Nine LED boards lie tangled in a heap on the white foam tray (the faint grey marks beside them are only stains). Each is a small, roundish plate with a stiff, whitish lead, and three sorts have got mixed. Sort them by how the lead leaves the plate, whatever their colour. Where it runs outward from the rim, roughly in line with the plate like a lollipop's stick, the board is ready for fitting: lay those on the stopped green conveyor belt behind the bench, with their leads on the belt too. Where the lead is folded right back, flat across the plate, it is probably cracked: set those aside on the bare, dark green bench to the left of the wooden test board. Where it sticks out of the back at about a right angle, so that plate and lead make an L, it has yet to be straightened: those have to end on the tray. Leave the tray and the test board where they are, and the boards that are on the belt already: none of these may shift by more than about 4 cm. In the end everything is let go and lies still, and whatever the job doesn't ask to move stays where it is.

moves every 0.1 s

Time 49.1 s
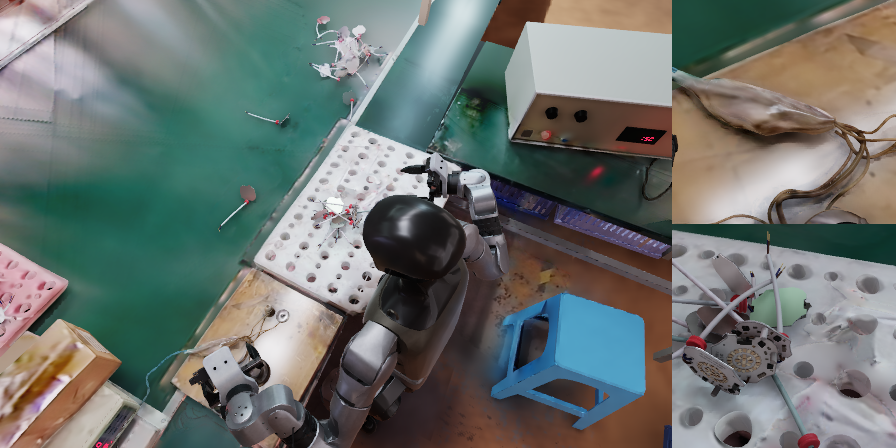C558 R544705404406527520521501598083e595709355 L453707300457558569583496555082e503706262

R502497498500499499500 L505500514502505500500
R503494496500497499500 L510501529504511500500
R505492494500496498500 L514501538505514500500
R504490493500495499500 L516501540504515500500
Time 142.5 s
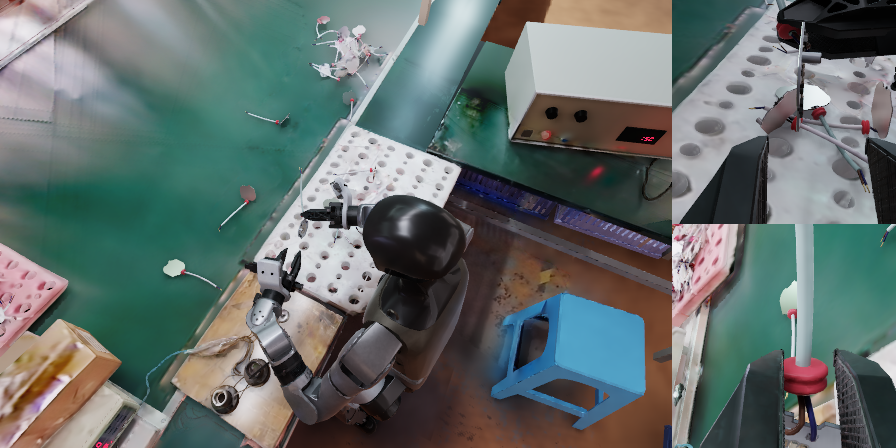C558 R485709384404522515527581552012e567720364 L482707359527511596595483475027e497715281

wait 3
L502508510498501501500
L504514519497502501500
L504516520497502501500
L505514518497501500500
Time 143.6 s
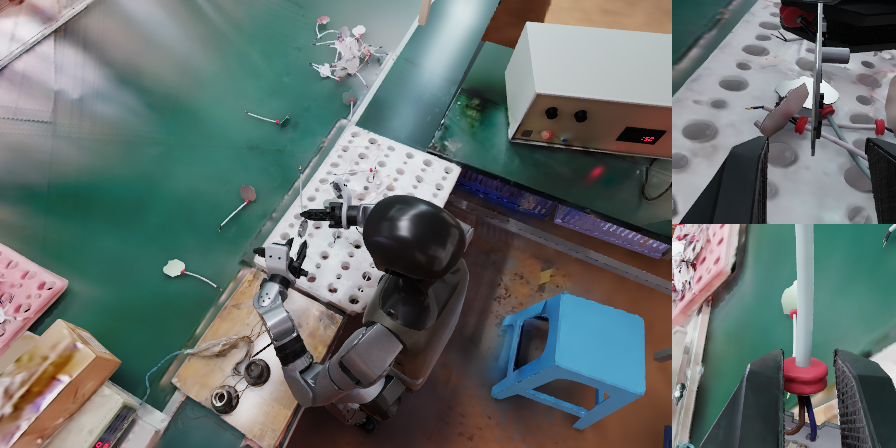C558 R485709384404522514526581552012e567720364 L485712370529515595595483474027e495716289

L502503507
L502502507
L503501507
L502501506
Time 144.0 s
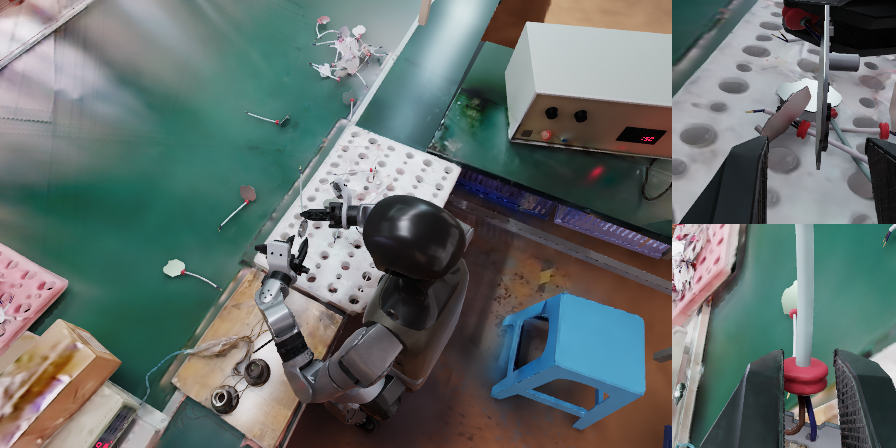C558 R485709384404522514526581552012e567720364 L485713372529515595595483474027e495716291

L503501506
L503501507
L502501506
L501501504
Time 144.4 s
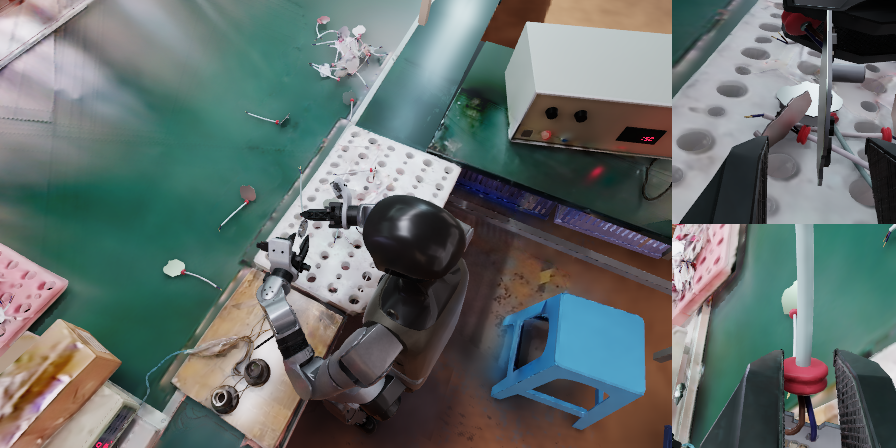C558 R485709384404522514526581552012e567720364 L486713373529515595595483474027e495716292

L501500502500501500495
L501500501500501500495
L502499501500501500490
L501500501500501500490
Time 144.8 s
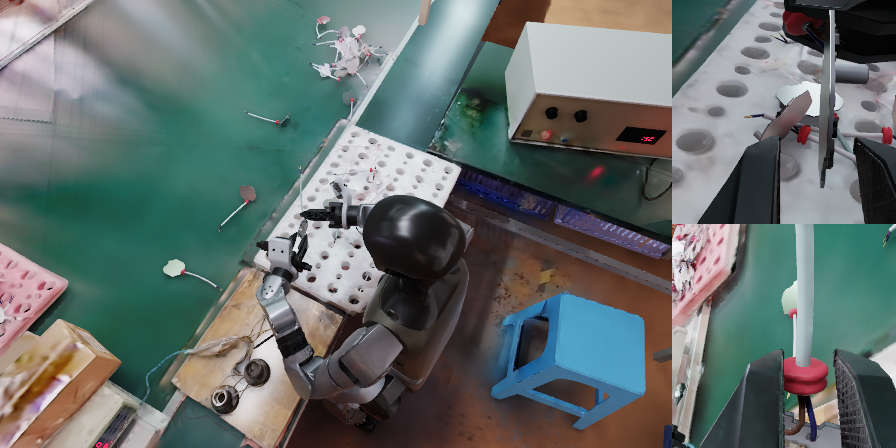C558 R485709384404522514526581552012e567720364 L486713374529516594595483474018e495716292

L501500501500500500490
L501500500500500500492
L500500500500500500493
L500500500500500500495
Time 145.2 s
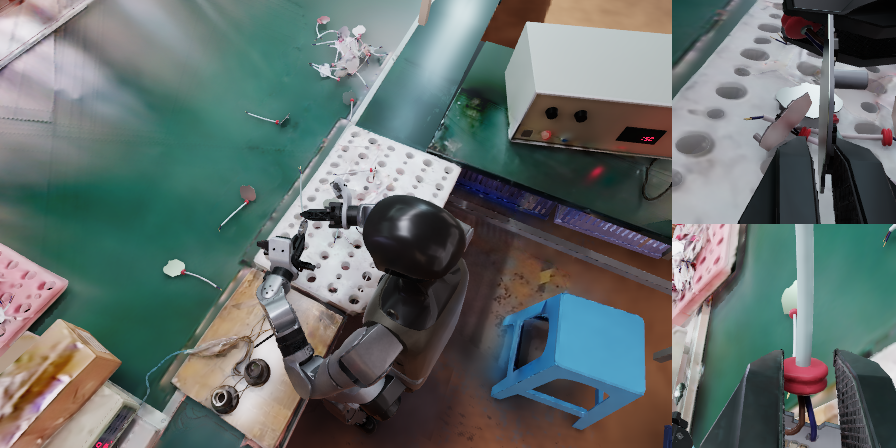C558 R485709384404522514526581552012e567720364 L486713374529516594595484473004e495716293

L500500500500500500495
hold
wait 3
L499500500500499500505
hold
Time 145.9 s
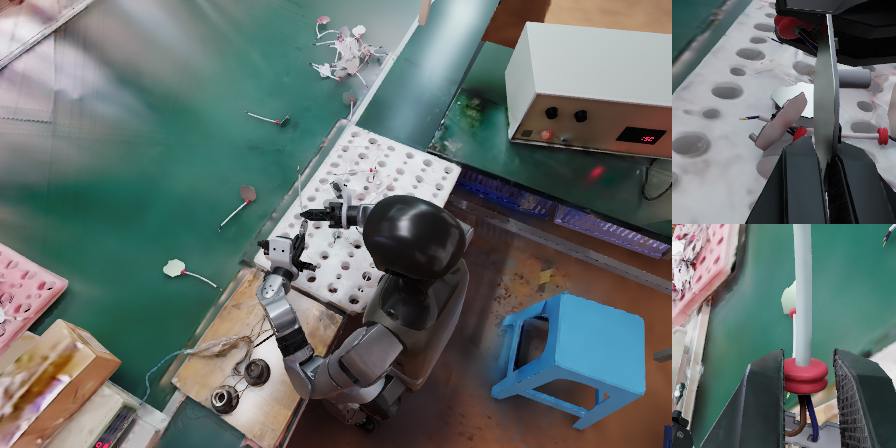C558 R485709384404522514526581552012e567720364 L486713374530515594595484473002e495716293

hold
hold
hold
R501501500500500500518
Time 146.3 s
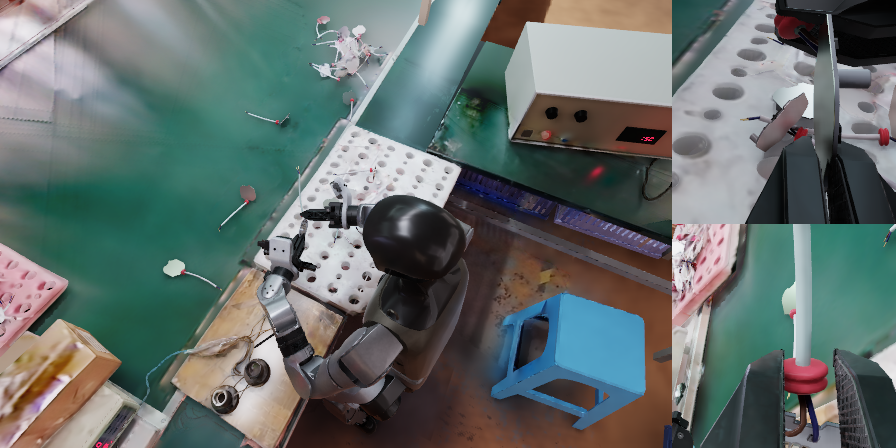C558 R485708384404522514526581552015e567720364 L486713374529516595595484474002e495716292

R501501500500501500518
R500501501500501500511 L502500499
R500501501 L503500499
hold
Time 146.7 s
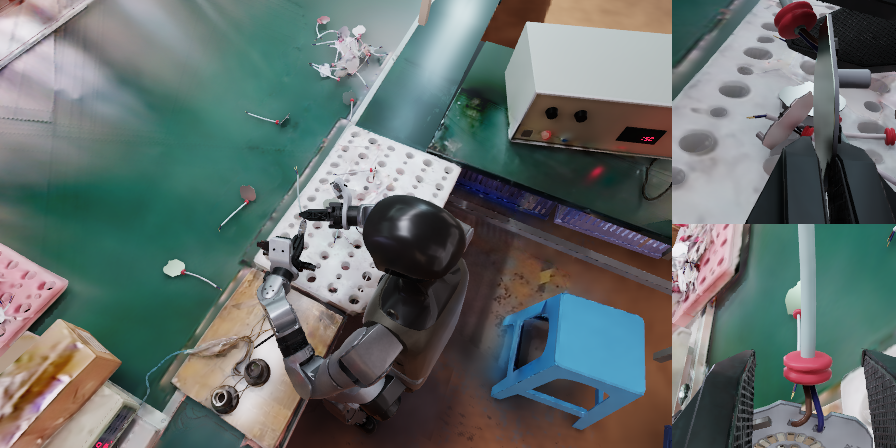C558 R485708383403521514526582551029e567720363 L486713374528516595595484474002e495716292

hold
hold
R515498499501499499500
R529495497502498499500
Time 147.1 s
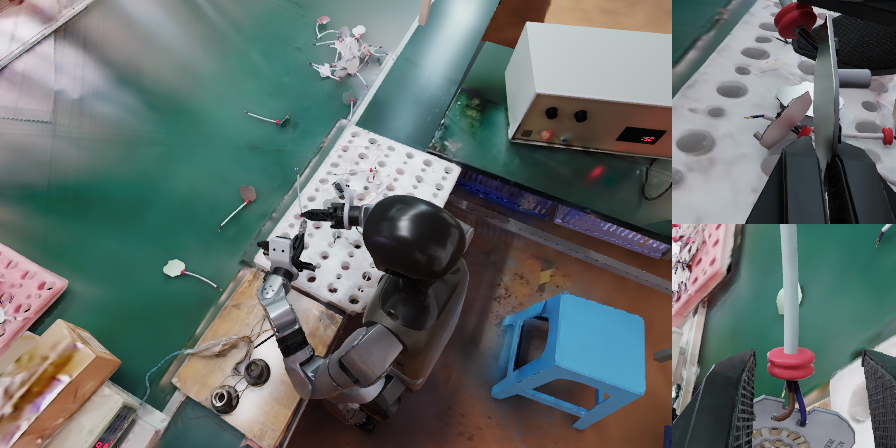C558 R488709384404523515528581552029e569720364 L486713374529516594595484474002e495716292

R525492496501497500500
R516490499505493498500 L485504501496494499500
R512493504510489495500 L470509503492487499500
R510496504508490496500 L472508503493488499500
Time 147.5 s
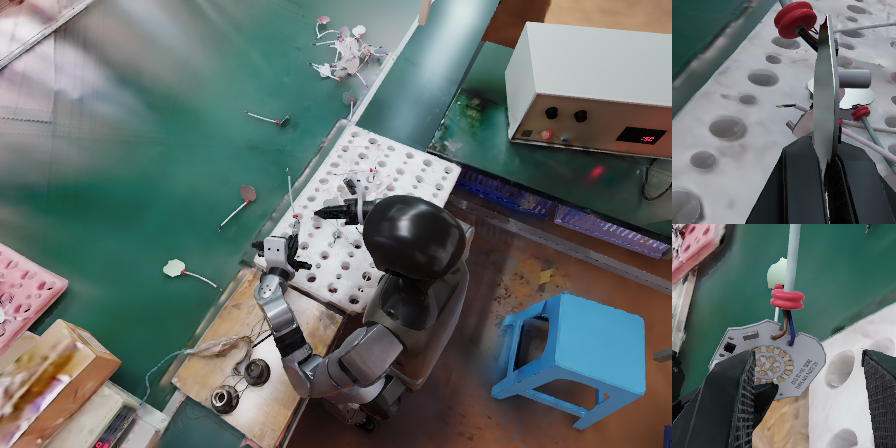C558 R494707384404526510527575560029e576717368 L482714374523519595596482480002e495716293

R507498505508490496500 L470509502492486498500
R506498507510489495500 L465510501490484498500
R505499507508491495500 L472507501492487499500
R505499508507491495500 L471509500491487499500
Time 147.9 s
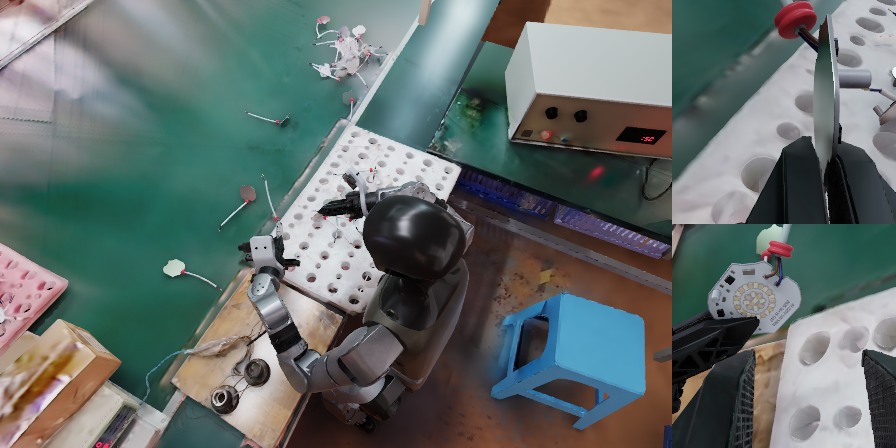C558 R496707386405531500522565573029e578711377 L471718374507529595598478499002e492714295

R505498510510489494500 L465511499490484499500
R506498513513487492500 L458513498488481498500
R506498513513486492500 L458514496487480498500
R506499514514487492500 L459514494486480498500
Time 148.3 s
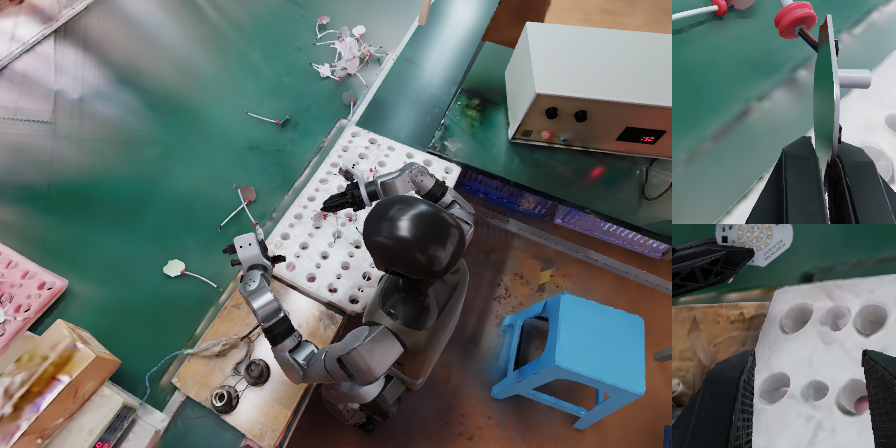C558 R497706388409540489512552585029e577704385 L458721374488542590595478523002e490712300

R506500516515488492500 L460514492485480497500
R505501516515488492500 L462515490485480497500
R505502516515488491500 L463515489485480497500
R505503515515488491500 L465517489485481497500
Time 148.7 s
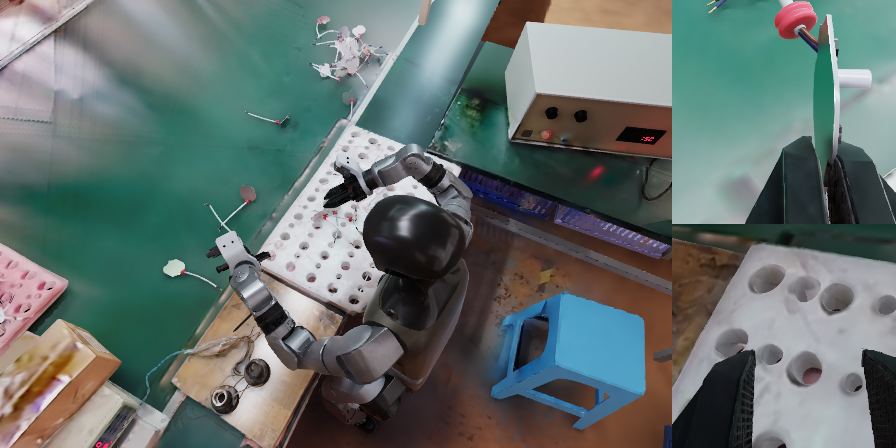C558 R499707391416551481500534594029e575696391 L446726371471557577586480548002e488708305

R505503515515488491500 L466518489484481497500
R504503515515488492500 L475528494488486498500
R503502515515489493500 L484535499492491499500
R501500513510493496500 L490526501496496501500
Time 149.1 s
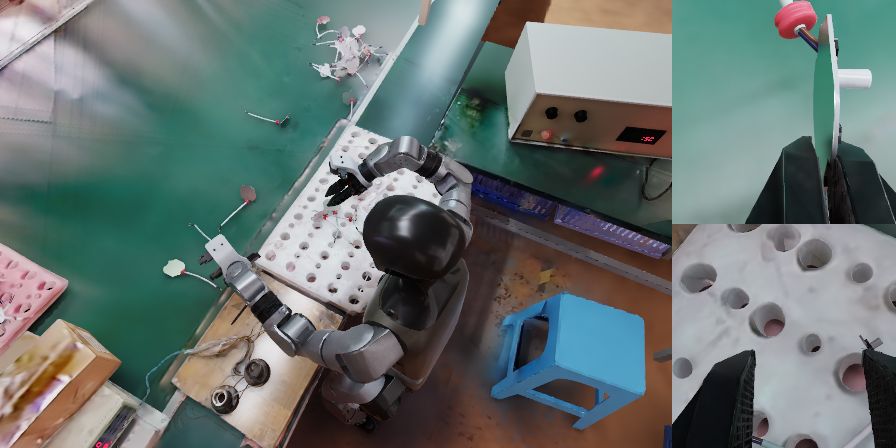C558 R500709393426563477486519597029e574688395 L439736369463568564576483563002e487705311

R500500512509494496500 L493521504497499503500
R500499511510494497500 L495517506499500503500
R500498512511495497500 L497517508500501503500
R500498511508497498500 L497510506500501503500
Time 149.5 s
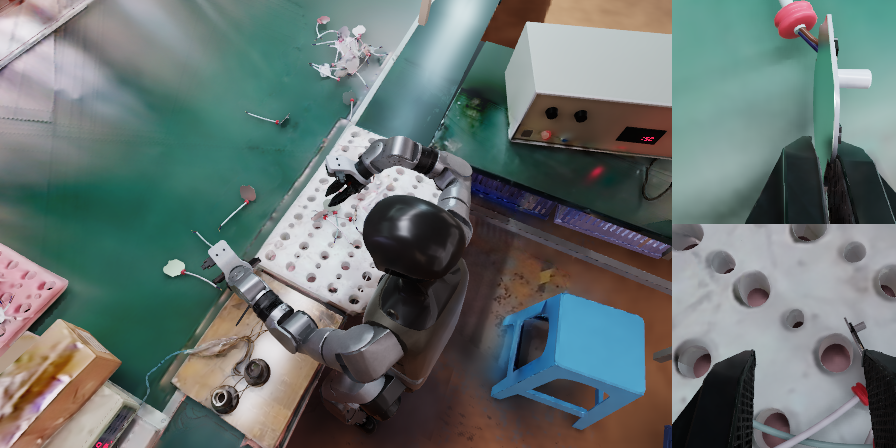C558 R501710394431569476478512597029e572684396 L438744370462568562575483564002e488705312

R499498512510495497500 L497502505499501503500
R499499513513491496500 L498499503499501503500
R499501514516489495500 L499499502
R499504513517488494500
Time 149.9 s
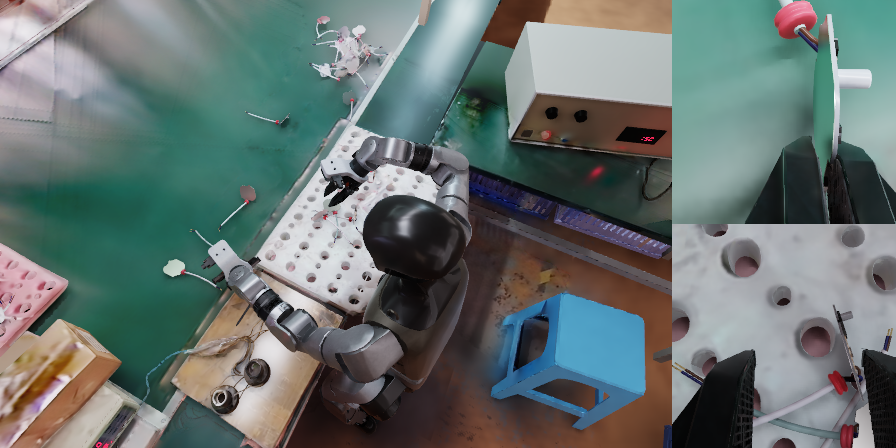C558 R500712395440576476463500593029e569680397 L437744371461567563575484564002e488705313

R499504514516490494495 L500499501498501502519
R499503514515491494495 L500499501498501502520
R500501514512493496500 L500499501499501501513
R499500513512493497500 L500498502
